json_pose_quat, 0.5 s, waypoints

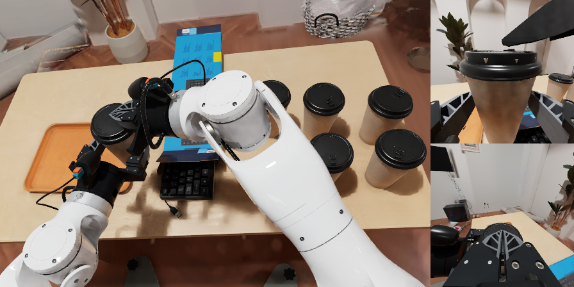R 452 50 280, 23 92 -31, 97 -24 2, 3. L 460 64 205, 98 -10 -16, -10 -99 -1, 75. Camera 138 -210 703, 51 15 -84, 7 -99 -13
{"right": {"position": [0.452, 0.050, 0.280], "rotation": [0.356, -0.632, -0.504, -0.469], "gripper": 0.003}, "left": {"position": [0.460, 0.064, 0.205], "rotation": [0.030, 0.759, -0.043, 0.649], "gripper": 0.075}}

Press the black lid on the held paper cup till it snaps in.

{"right": {"position": [0.450, 0.048, 0.317], "rotation": [0.352, -0.644, -0.503, -0.457], "gripper": 0.002}, "left": {"position": [0.461, 0.063, 0.211], "rotation": [0.035, 0.753, -0.042, 0.655], "gripper": 0.065}}
